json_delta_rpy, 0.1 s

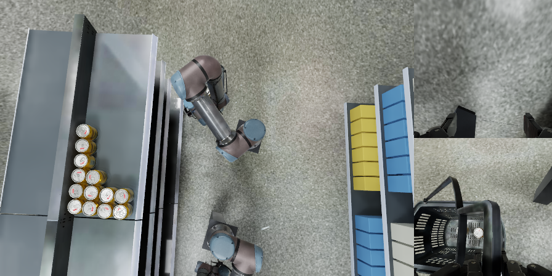R 337 -458 -519, -13 -26 -96, -29 93 -21, 26. L -50 578 -914, 21 -37 -91, 87 50 0, 88. Camera 155 28 1300, 5 -15 -99, -96 -29 0

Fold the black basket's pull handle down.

{"right": {"position": {"x": -3.6, "y": 12.7, "z": -26.7}, "rotation": {"roll": 0.0, "pitch": 0.1, "yaw": 0.3}, "grip": 0.00}}
